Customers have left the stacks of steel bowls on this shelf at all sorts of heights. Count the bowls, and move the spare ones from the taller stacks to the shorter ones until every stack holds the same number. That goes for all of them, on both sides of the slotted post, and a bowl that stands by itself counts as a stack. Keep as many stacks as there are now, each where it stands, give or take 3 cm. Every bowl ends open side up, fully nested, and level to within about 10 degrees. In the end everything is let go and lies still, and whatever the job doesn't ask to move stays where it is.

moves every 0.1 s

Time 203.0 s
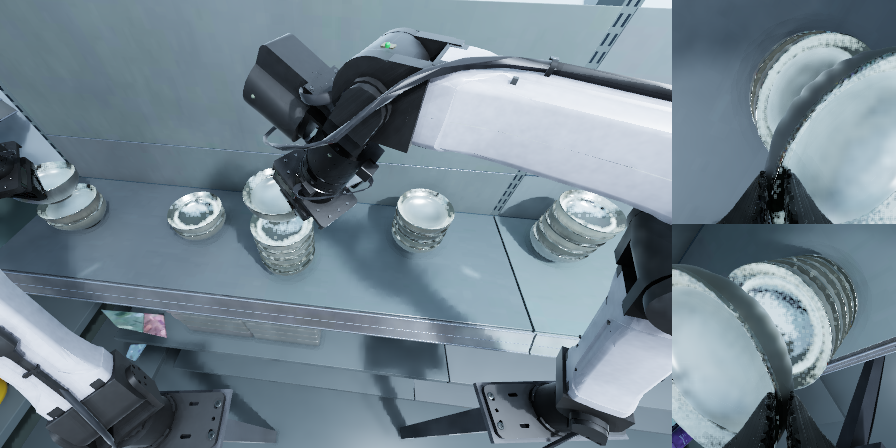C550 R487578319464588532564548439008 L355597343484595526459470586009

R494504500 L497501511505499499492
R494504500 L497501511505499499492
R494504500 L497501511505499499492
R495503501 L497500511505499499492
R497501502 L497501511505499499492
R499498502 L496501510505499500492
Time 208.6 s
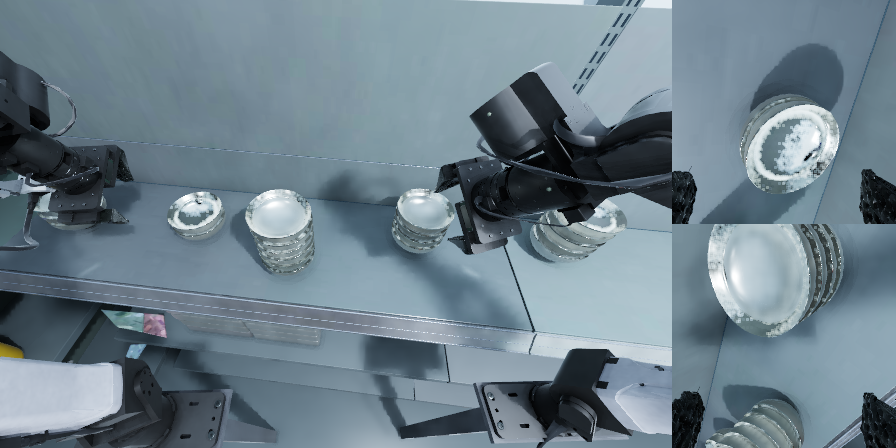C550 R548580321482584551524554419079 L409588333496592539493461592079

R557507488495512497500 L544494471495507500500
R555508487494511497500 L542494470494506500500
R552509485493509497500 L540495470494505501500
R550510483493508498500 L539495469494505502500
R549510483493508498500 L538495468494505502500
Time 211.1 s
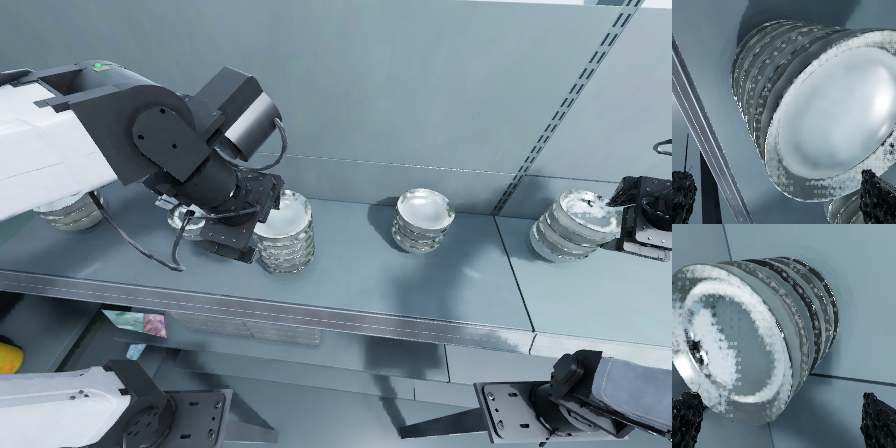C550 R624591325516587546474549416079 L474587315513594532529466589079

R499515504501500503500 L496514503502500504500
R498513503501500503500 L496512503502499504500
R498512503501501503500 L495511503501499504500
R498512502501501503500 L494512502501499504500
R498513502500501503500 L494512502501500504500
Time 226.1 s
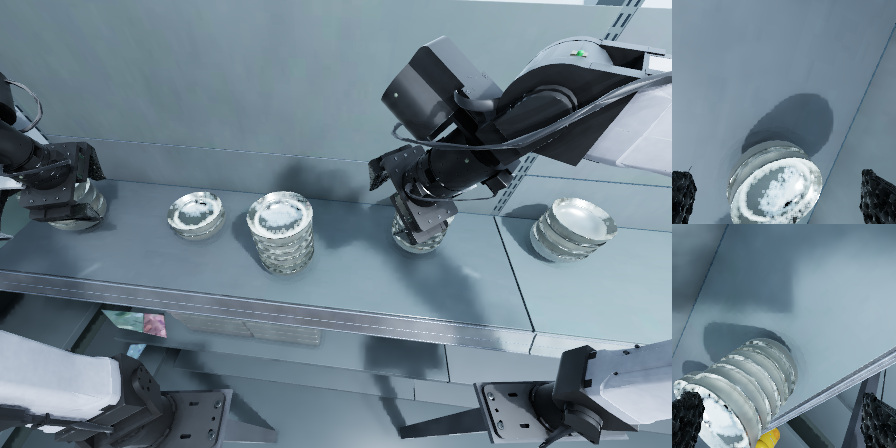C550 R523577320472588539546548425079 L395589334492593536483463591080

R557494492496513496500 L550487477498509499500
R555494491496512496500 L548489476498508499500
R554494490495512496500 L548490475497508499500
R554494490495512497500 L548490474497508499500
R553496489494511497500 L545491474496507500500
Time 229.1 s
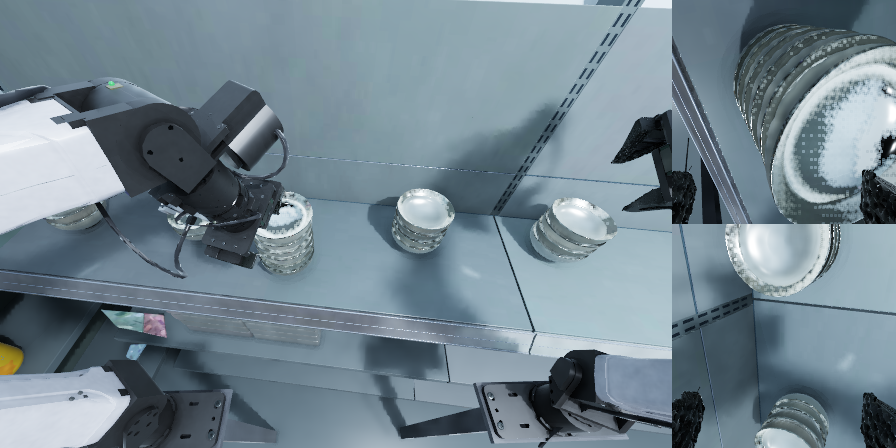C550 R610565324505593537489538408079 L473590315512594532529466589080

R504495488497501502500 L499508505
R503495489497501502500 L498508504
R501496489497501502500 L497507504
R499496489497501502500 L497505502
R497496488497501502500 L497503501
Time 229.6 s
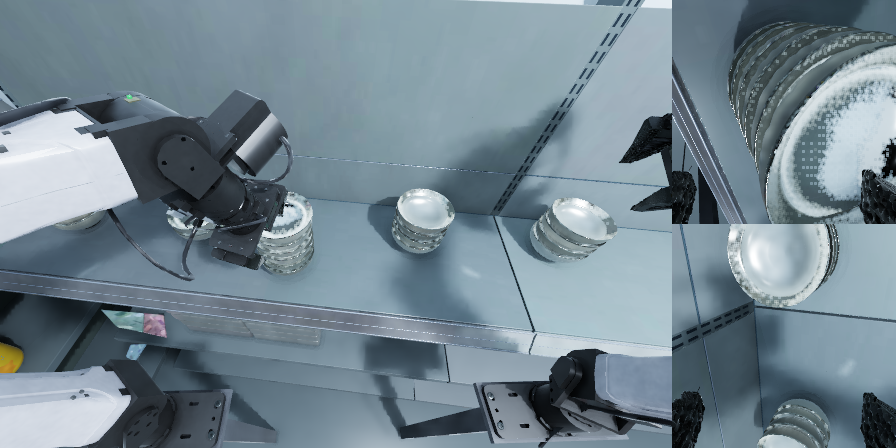C550 R612565324505593537488537408079 L474592317512594533529465589080

R496496488497501503500 L496502501
R496496488497501503500 L495502500500500503500
R496496489497501502500 L495502500500500503500
R495496489497500502500 L495502499500500503500
R495496489497500502500 L495501499500500503500
R495496489497500502500 L495501499500500503500
R495496489497500502500 L495501499500500503500
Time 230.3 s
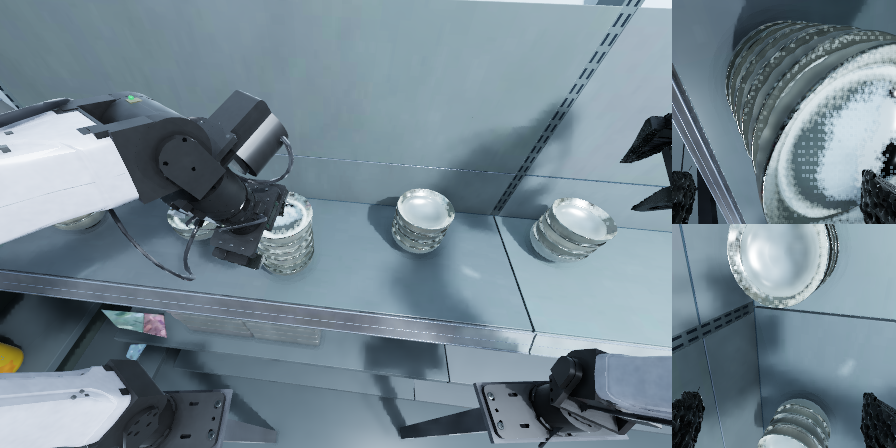C550 R612565324505593537488537408079 L474592317513594533529465589080

R495496489497500502500 L495501499500500503500
R496497490497501502500 L495501499500500503500
R497499491498501502500 L495501499500500503500
R498500494 L496501499
R499500496 L497501499
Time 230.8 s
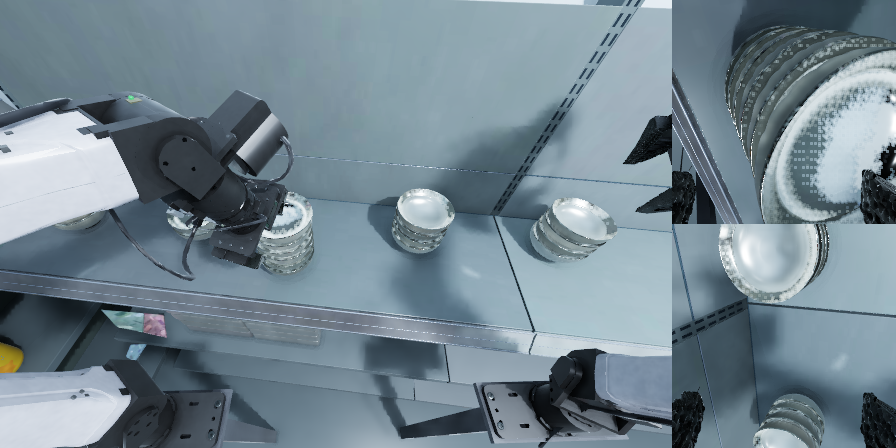C550 R611564322504594535487535407079 L474592317511594534529465589080

R499500497 L497501498
R499500497 L498501498
R499500497 L498501498
R499500497 L498501498
R499500497 L498501497
R500500498 L498501498
L498501497
L498501497
L498501498
R499500498 L498501498
L498501498
L499502497499501501463
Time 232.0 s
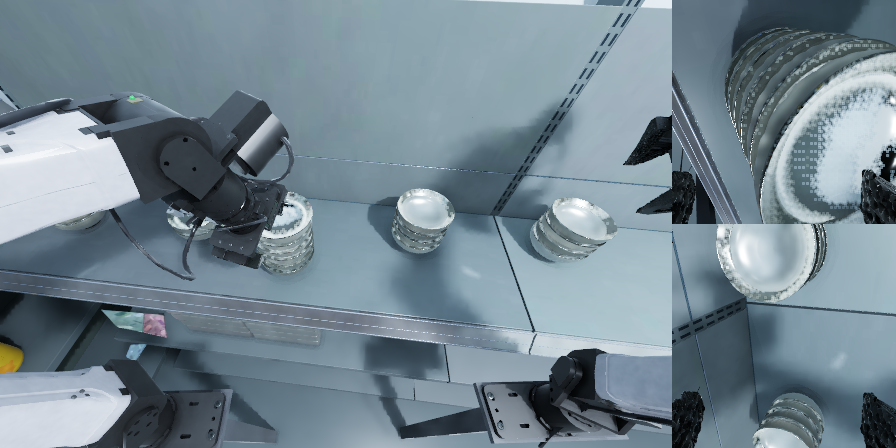C550 R611564322504594535487535407079 L473592317511594534529465589071

L500502496499501501463
L500502496499501501460
L500502496499501501460
L499502497499500501467
L499502497499500501489
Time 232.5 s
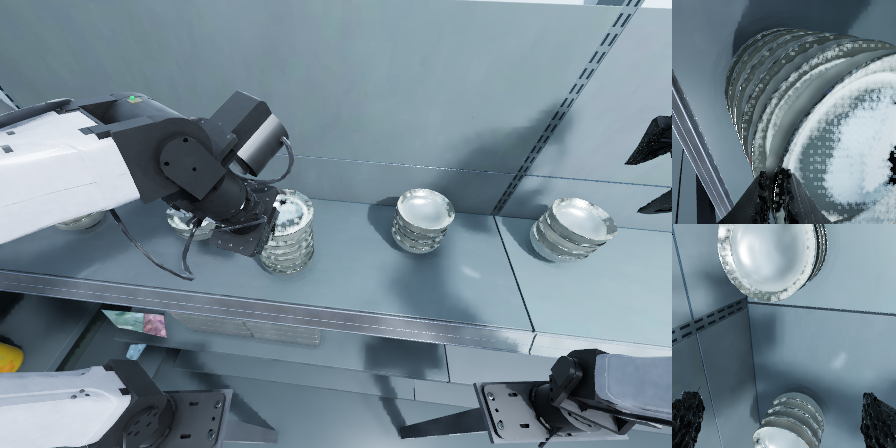C550 R611564322504593535487536407079 L473592317511594534529465589009

L499502497499500501492
L499502497499500501492
L499502497499500501492
L499494497
L499486497
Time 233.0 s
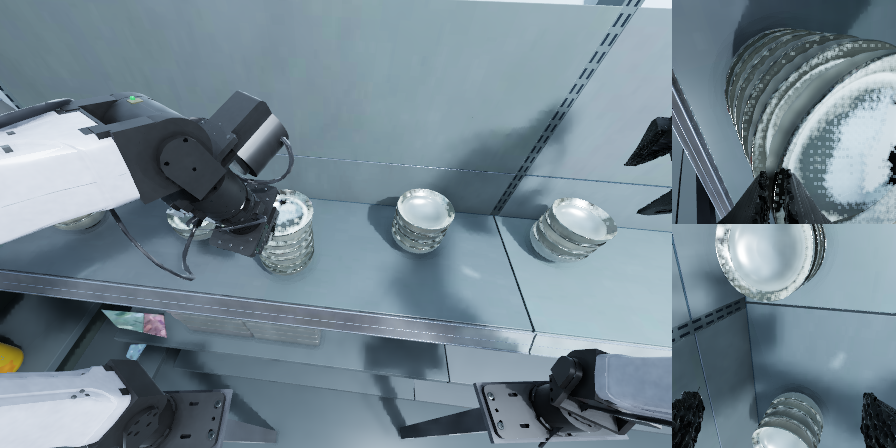C550 R611564322504594535487535407079 L473592317511594534529465589009

L497468499
L495450502500499500492
L484449510502496499492
L472459513502493499492
L468477508499493501492
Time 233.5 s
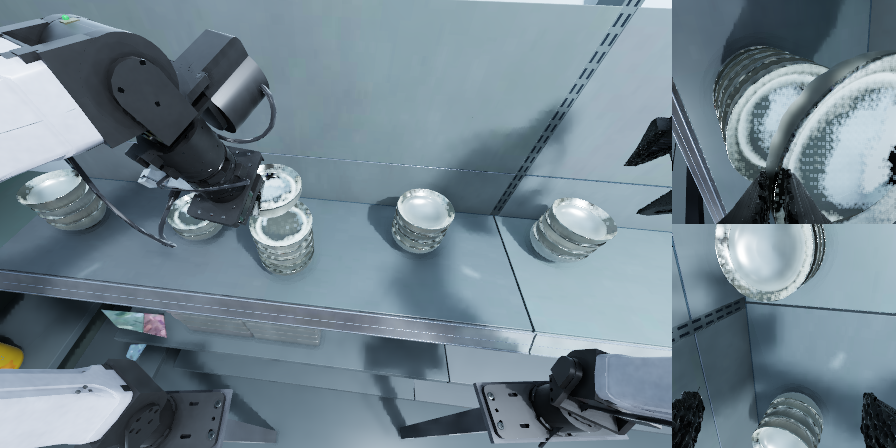C550 R611564321504594535487535407079 L468580320508593535523464591009

L467485508498494500492
L468487512500494499492
L465488517501493498492
L466490519502493497492
L468493520503494496492
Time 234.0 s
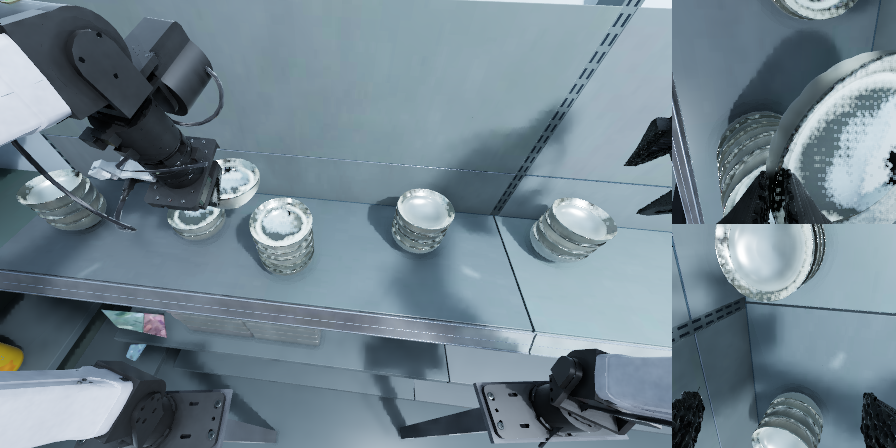C550 R611564321504594535487535407079 L451580325499595532510468594009

L470494520503495496492
L472501521503495496492
L474506523504495496492
L475510525506496496492
L475515526506496496492
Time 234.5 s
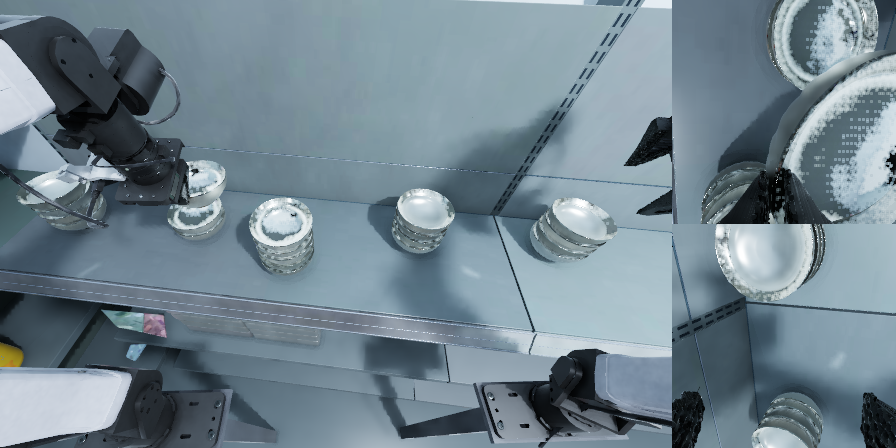C550 R611564321504594535487535407079 L437583329495596529499471596009

L477515527507496496492
L480513527507497497492
L485508525508498497492
L491506522508499497492
L496506520508500497492
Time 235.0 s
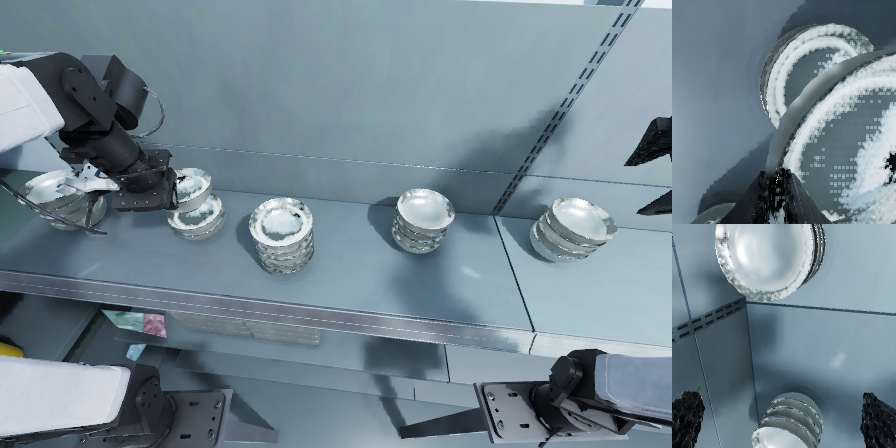C550 R611564321504594535487535407079 L427591333493596528491471595009

L498506518507501497492
L499505517507501497492
L499503516507501497492
L499502515507501497492
L499502515507501497492
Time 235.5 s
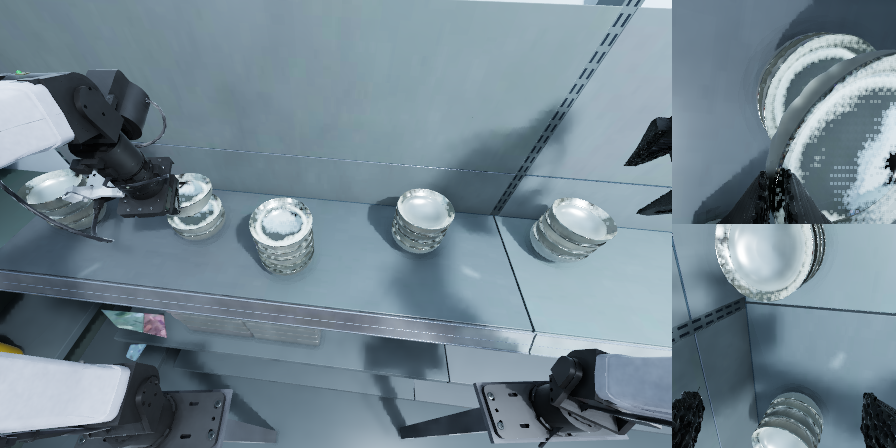C550 R611564321504594535487535407079 L425596334493596529490471595009

L499502515507501497492
L500501515506501497492
L501498514506501497492
L502496514506501497492
L503494513507501497492
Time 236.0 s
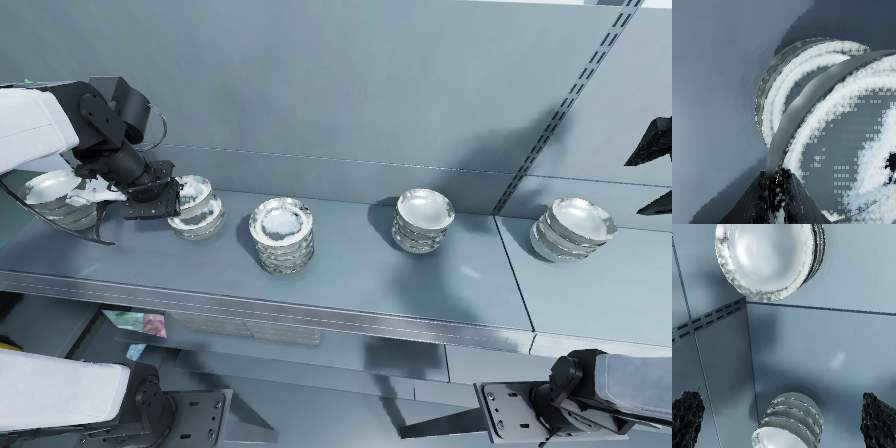C550 R611564321504594535487535407079 L424598335493595529489471595009

L503494512506501497492
L503494511506501497492
L503494511506501497492
L503494511506501497492
L503494511506501497492
L503494511506501497492
L503494511506501497492
L502494510505501498492
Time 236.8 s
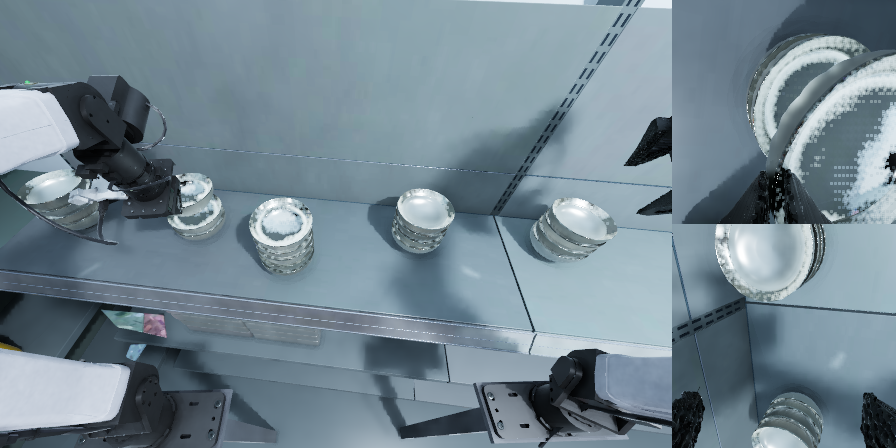C550 R611564321504594535487535407079 L425598337494595531489468594009

L501495507504501498492
L500496504
L500496503
L501497502
L501497502
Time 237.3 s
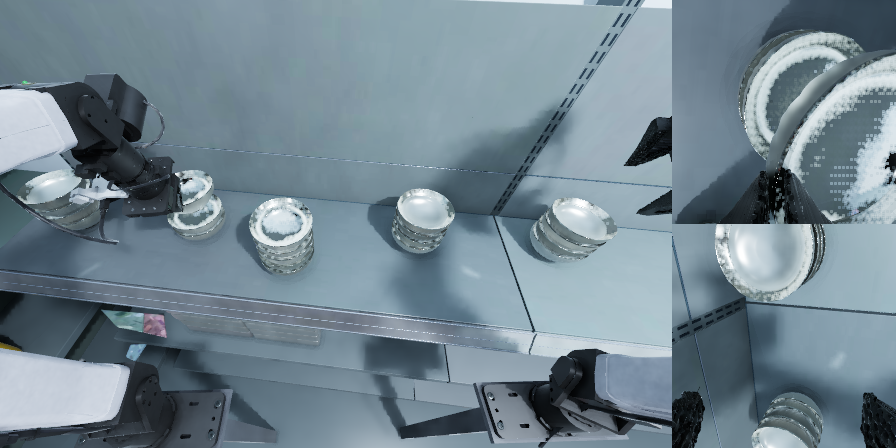C550 R611564321504594535487535407079 L425598338496594533489467594009

L501497502
L500497502
L500497502
L500497501
L500497501
L500497501
L500497501
L500497501
L500497501
L499505502
L498512503
L497521502
L497525502
L498523503
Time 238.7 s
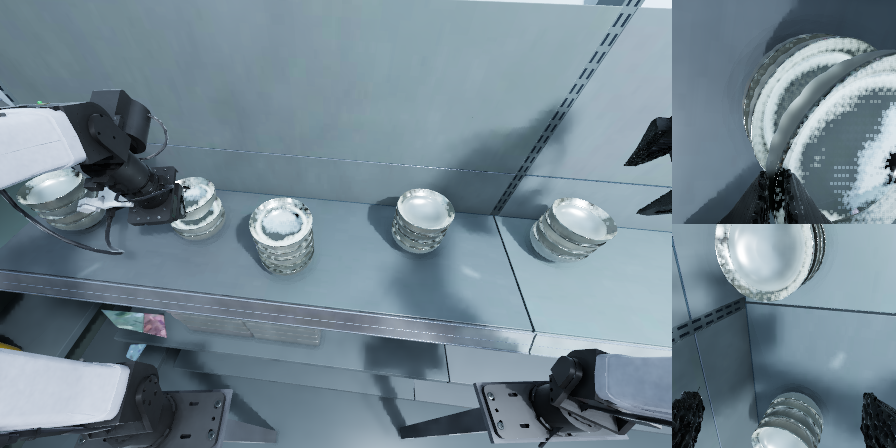C550 R611564321504594535487535407079 L424603337496594533489467594009

L499520505
L499515505
L499511505
L499508503500500501528
L499506502500500501528
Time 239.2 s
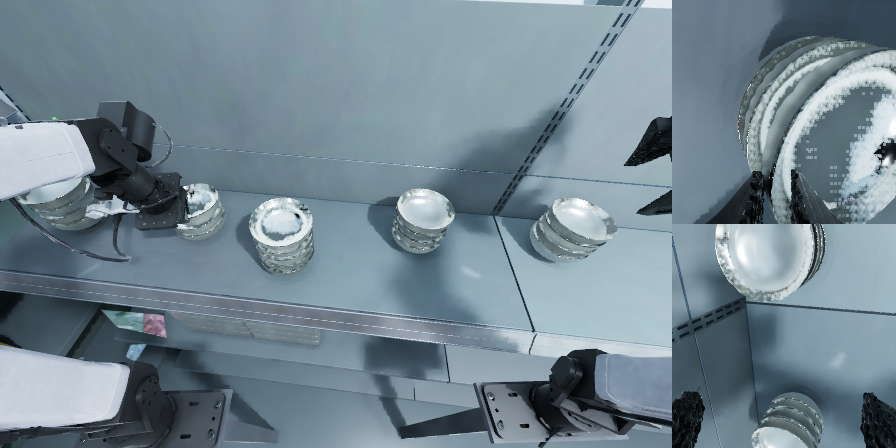C550 R611564321504594535487535407079 L424607339495593536489464593025

L500507500499500500521
L500508497
L500508496496500500500
L501508495496500500500
L501502492496500500540
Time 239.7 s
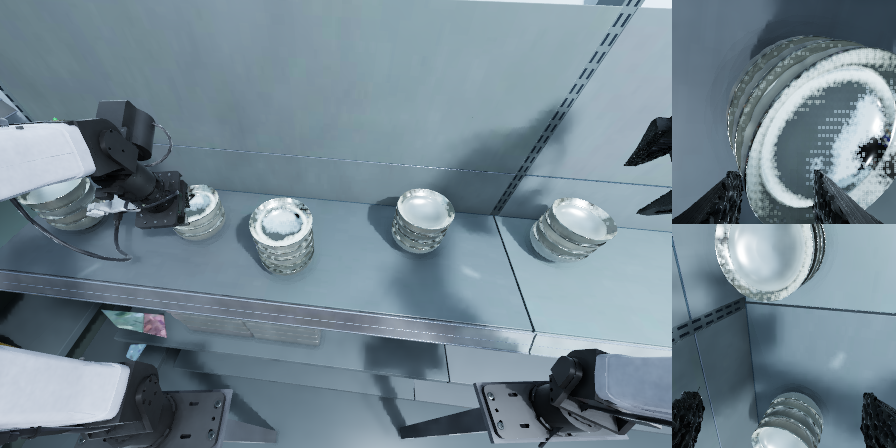C550 R611564321504594535487535407079 L424606340495593537490462592036

L502495490496500500540
L509482482496502500525
L516469475496504500505
L525463471497508500500
L534465470498511500500
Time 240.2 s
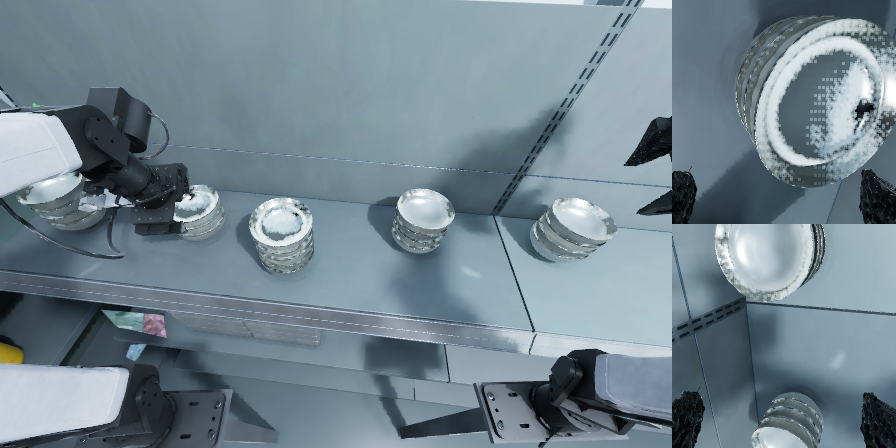C550 R611564321504594535487535407079 L427600337496592538493461592079

L535477469496511500500
L536484467494511500500
L536485468494511500500
L533484470495510501500
L532482470496509501500
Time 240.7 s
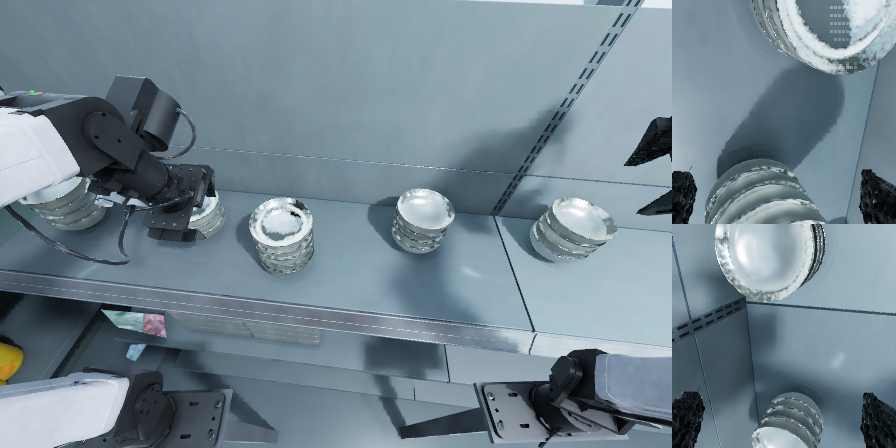C550 R611564321504594535487535407079 L444593328505593538512462592079

L532481470496509501500
L528482471497508501500
L528482471497507502500
L527482471497507503500
L526482472497507503500
